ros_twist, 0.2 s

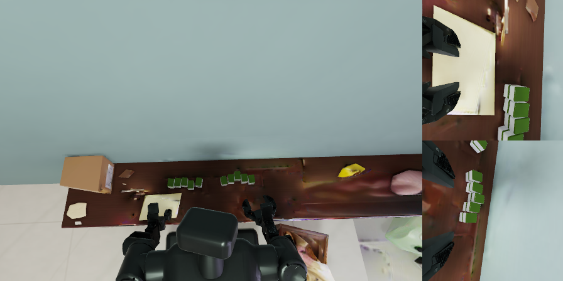R 267 -230 137, 80 12 -59, 15 -99 1, 82. L 229 269 16, 53 3 -85, 3 -100 -1, 51. Camera 72 -7 1395, 38 -1 -93, -5 -100 -1

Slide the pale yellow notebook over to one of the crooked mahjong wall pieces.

right_twist: {linear: {x: 0.000, y: 0.000, z: 0.000}, angular: {x: 0.00, y: 0.00, z: 0.00}}
right_gripper: {position: 0.082}
left_twist: {linear: {x: 0.001, y: -0.141, z: 0.000}, angular: {x: 0.00, y: 0.02, z: -0.09}}
left_gripper: {position: 0.051}
